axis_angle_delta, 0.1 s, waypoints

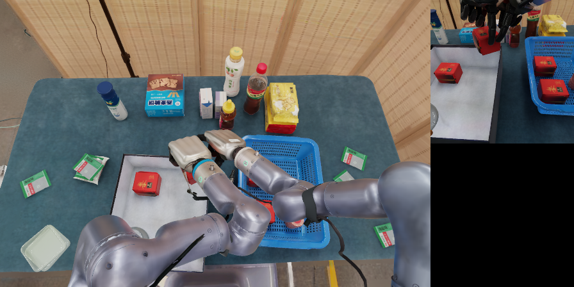R 447 -29 179, -25 74 -62, 96 28 -4, 76, tips -23 78 128, -35 141 136, -34 80 85, -48 80 71, -62 79 58. L 437 -4 180, -3 0 -100, 96 27 -3, 86, tips -5 73 136, 7 146 142, 19 78 94, 34 77 79, 51 79 68. Camera 199 -22 831, 41 -7 -91, -12 -99 2

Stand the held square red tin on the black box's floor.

right position: -0.1 0.5 0.2; rotation: 0.46 -0.12 0.88 0.9; gripper: 3.1; thumb: 0.0 0.0 0.0
left position: 0.1 -0.1 -0.2; rotation: 0.34 -0.49 -0.80 0.2; gripper: 9.2; thumb: 0.0 0.0 0.0; index: 0.0 0.0 0.0
